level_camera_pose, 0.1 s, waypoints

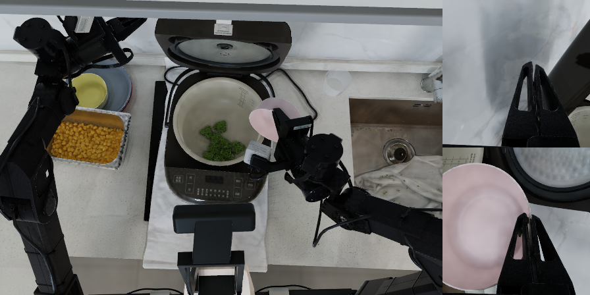R 115 676 253, -29 36 89, 8 -91 40, 3. L -156 587 419, 85 -8 52, 52 -1 -86, 0. Camera 993, 0 97 26, 100 0 0
R529669313471536589508409540003 L461647355585492552552499414000

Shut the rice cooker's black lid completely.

R543669312475542587528417548000 L461647355585492552552500414000
